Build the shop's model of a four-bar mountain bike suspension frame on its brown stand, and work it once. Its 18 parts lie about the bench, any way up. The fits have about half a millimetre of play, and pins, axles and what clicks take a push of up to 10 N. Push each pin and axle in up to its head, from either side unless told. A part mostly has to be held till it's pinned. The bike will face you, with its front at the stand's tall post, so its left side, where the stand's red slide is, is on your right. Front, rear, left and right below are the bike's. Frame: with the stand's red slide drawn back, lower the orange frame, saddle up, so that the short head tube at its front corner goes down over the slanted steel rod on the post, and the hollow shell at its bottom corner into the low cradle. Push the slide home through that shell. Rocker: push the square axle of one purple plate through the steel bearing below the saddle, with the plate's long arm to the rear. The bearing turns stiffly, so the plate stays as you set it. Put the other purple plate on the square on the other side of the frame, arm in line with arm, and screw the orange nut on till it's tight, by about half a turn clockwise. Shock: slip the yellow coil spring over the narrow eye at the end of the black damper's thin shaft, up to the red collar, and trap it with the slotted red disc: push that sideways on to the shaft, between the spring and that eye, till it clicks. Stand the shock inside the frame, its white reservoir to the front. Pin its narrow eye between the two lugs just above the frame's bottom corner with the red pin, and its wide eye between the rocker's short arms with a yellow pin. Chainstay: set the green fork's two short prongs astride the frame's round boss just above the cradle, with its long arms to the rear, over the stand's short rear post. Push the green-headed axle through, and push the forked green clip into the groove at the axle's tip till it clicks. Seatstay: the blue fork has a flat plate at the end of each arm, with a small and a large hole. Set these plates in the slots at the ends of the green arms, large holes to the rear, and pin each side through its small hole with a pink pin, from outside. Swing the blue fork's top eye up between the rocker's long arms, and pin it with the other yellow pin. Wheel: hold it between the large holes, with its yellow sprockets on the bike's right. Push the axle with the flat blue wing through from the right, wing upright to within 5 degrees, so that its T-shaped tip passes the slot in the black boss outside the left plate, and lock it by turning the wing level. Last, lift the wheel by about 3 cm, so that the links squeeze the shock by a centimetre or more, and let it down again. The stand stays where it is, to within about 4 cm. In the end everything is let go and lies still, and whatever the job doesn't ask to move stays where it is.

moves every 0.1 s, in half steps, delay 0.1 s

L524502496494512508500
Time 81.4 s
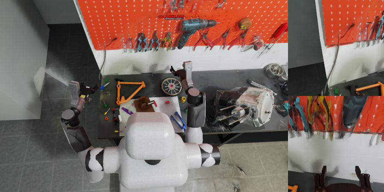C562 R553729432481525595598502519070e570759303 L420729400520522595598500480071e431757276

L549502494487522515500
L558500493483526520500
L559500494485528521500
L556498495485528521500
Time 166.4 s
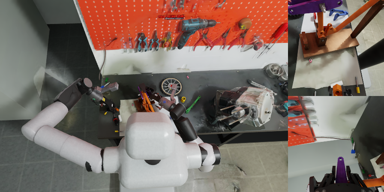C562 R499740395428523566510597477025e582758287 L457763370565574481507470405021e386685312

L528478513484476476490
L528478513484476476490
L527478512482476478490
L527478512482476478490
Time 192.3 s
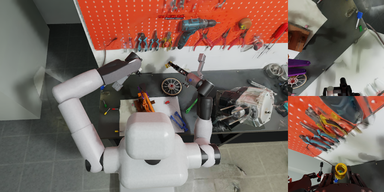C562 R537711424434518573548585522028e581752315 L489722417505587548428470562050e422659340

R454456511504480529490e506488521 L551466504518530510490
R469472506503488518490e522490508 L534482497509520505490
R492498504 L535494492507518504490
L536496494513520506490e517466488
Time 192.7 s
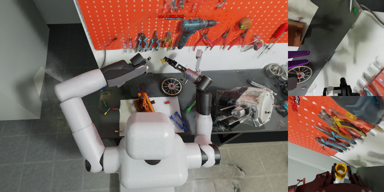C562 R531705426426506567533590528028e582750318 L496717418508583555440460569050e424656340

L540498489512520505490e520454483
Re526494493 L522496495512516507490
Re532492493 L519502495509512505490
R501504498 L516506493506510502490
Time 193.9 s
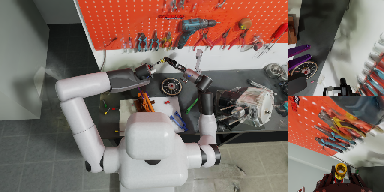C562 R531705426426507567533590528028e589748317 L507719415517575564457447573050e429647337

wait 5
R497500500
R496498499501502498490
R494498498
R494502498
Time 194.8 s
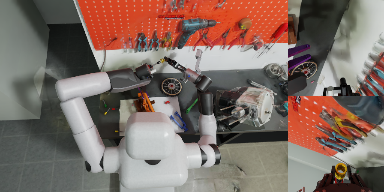C562 R531704426426506567534590529028e589748317 L507719415517575564457447574050e429646336

R494506501
R493504499
R491504498e504498498
R491504498e505498497
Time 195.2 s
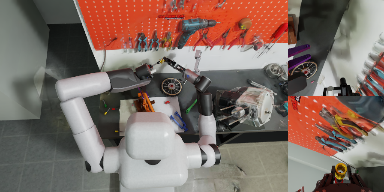C562 R529705425426506567533590528028e589748316 L507719415517575564457447574050e429646336

R491506498
R490506497
R490506497
R487506497
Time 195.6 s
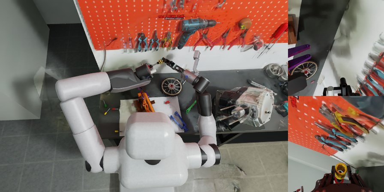C562 R528706425427507568534590528028e589749316 L507719415517575564457447574050e429646336

R484506497
R485506496
R487506497
R487506497
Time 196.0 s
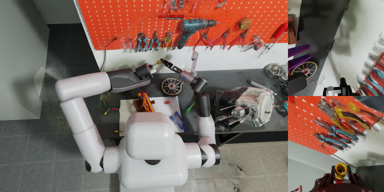C562 R525707424427507568534590528028e588750315 L507719415517575564457447574050e429646336

R487504497
R487504497
R485506496
R485506496
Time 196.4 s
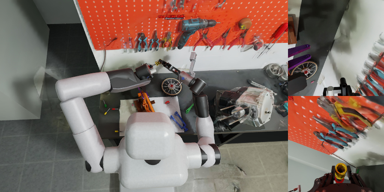C562 R523708424427507568534590528028e587750315 L507719415517575564457447574050e429646336

R487506497
R487504497
R487504497
R487504497
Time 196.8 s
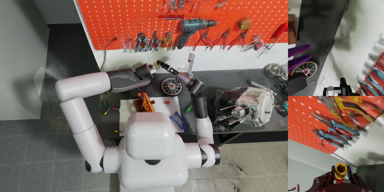C562 R521709423427507568534590528028e586751314 L507719415517575564457447574050e429646336

R485506496
R485506496
R488504498
R491502498
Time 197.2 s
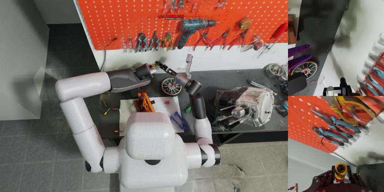C562 R518710422427507568534590528028e585752313 L507719415517575564457447574050e429646336

R491502498
R491504498
R490504497
R488504498
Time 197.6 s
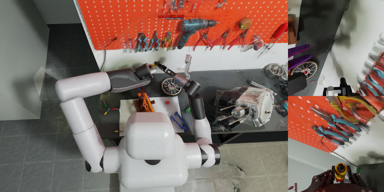C562 R517711422427507568534590528028e584752313 L507719415517575564457447574050e429646336

R487506497
R487506497
R488504498
R491502498
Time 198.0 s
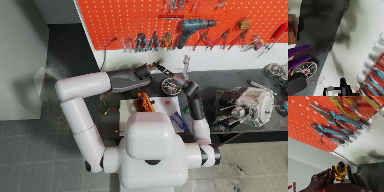C562 R515712421427507568534590528028e583753313 L507719415517575564457447574050e429646336

R494502498
R493502499
R496502499
R496502499
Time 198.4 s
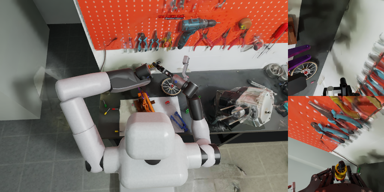C562 R514712421427507568534590528028e583753312 L507719415517575564457447574050e429646336

hold
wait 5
R498500499500498500514
R498500499500498500511
R500500500500500500507
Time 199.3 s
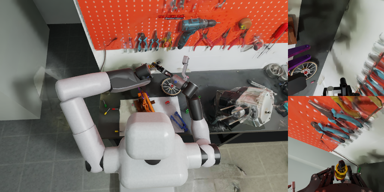C562 R513712421426507567534590529037e582753312 L507718415518575564457447574050e429646336

R503498503
R503498503
R503498503
R525498482
R547498461500500497500
R548504464
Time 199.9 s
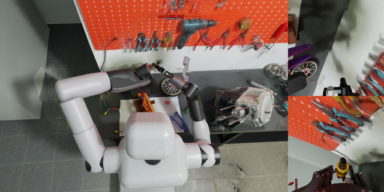C562 R517711417426506567533590529038e585753310 L507719415518575564457447574050e429646336

R534524474498500480500
R525544476498498467500
R528548476499498463500
R526554475501498462500
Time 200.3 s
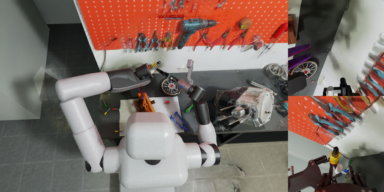C562 R523719412427521566549582528038e592751305 L507719415518575564457447573050e429646336

R524558474501498462500
R524564471499500463500
R524564468499500463509
R522566467499498463508
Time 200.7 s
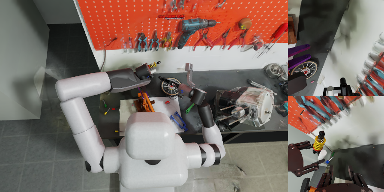C562 R527731406435539565569566529041e600748302 L507719415518575564457447574050e429646336

R514542480499498479505e540476483
R515542479499500479500e541474482
R521556471500500469500
R515544476501498477500
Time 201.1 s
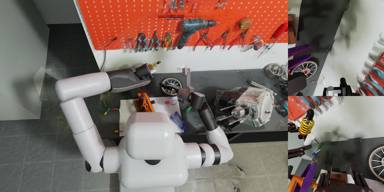C562 R530739402442549565579554529045e605745298 L507719415518575564457447574050e429646336

R516546474499498479500
R523558469500500472500
R516550474499500476500e531474481
R515550473499498479500e531472484
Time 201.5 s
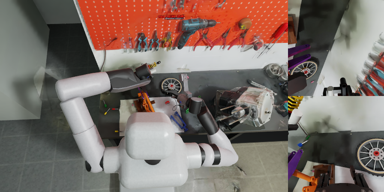C562 R533749397451557566587540530045e609742293 L507719415518575564457447574050e429646336

R524558471502498473500
R517554470499498476500
R515554473498498477500
R522558477502498476500
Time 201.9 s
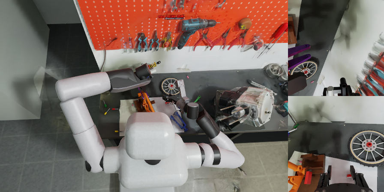C562 R537761392462565566593522531045e614738289 L507719415518575564457447574050e429646336

R520558475501498477500
R510536482499498486500
R508528491500500490500
R514530493502500488500
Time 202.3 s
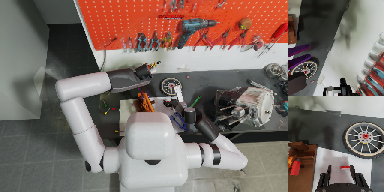C562 R540769389470568567594511532045e616736287 L507719415518575564457447574050e429646336

R512534489499498489500
R511526493500500490500
R509520495501500493500
R509518495499500494500
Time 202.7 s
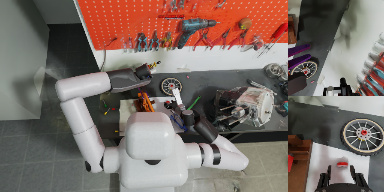C562 R542774388474569567595505532045e616736287 L507719415518575564457447574050e429646336

R508518496499500494500
R508516496499500494500
R508516496499500494500
R510514498501500493500
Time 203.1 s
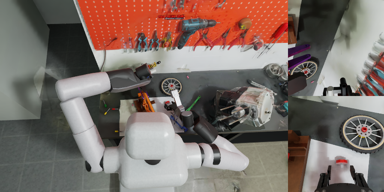C562 R542777387475570567594502533045e616736286 L507719415518575564457447574050e429646336

R507508498
R506504499
R504502501
R504500501
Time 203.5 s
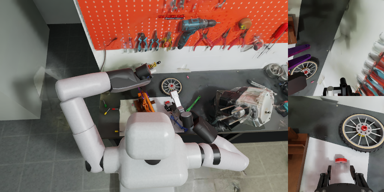C562 R543778386477571567594499533045e616736287 L507719415518575564457447574050e429646336

R504500501
R504500501
R504500501
R504500501
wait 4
R498512512
R495522522
R489522522
R489516519
R491510514
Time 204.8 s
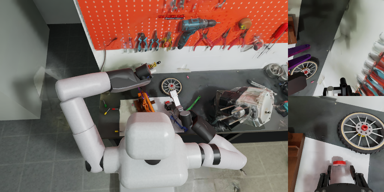C562 R543783390478571567595499532045e615737289 L507719415518575564457447574050e429646336

R493508512
R493508512
R491508511
R491508511
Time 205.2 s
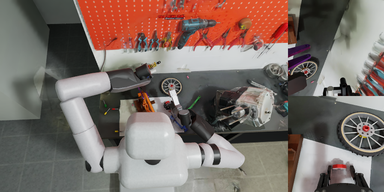C562 R542785392478571567595499532045e613739290 L507719415517575564457447574050e429646336

R492508509
R495504506500498503489
R495500503500498503489
R499500502500500500479
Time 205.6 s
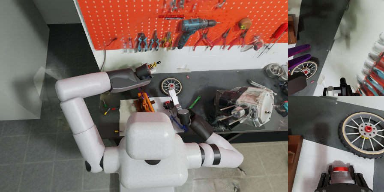C562 R541786393477571567594500533039e613739291 L507719415518575564457447574050e429646336

R499500502500500500484
R497500500500500500487
R497498500500500500488
R497498500500500500488
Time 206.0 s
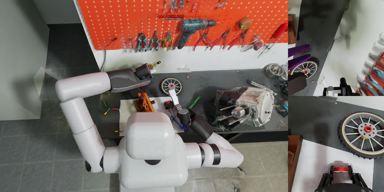C562 R542786394477571567594499533034e613739291 L507719415517575564457447574050e429646336

hold
R497500500
R497500500
R494500501
R496500499
R496498499
R497498500
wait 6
R500470500503498500490 L504512501493508499490
R504440498504496501490 L510522500486518499490
R509448502 L503516505490512497490
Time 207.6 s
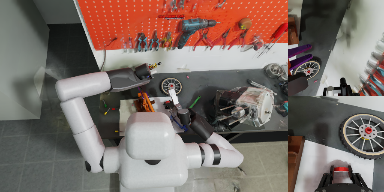C562 R541780393475570567594500534034e615737290 L509721414522578558463452579051e429647337

R521462497517492496490 L503516505490510497490
R531460487526482493490 L510522503485518496490
R538464479529480493490 L509526505483520496490
R537468481530480491490 L508528506483520496490
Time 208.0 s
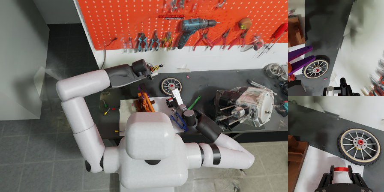C562 R544771393471559575591493541034e622728288 L510724414530582548471460587051e429648338

R526474478529482493490 L503516505490510497490
R519476480531482494490 L498506506
R512480479529484496490
R511482483529486496490
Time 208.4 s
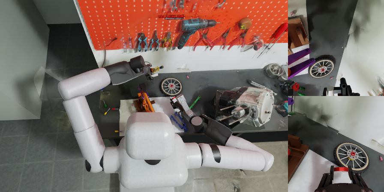C562 R549761390460537584584477550033e631709284 L511727415534584541476465591051e431650339

R507482488531486497490
R506482489532486496490
R502482494534488497490
R498482496533488498490e489538475
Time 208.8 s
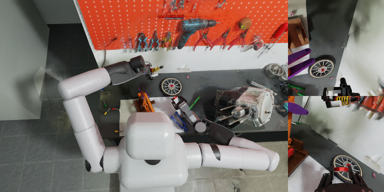C562 R549756388453518586578464551033e631706283 L511727415534585541476465591051e431650339

R497482500533490498490
R497480503534492500490
R492478506534490500490
R490478510535490498490
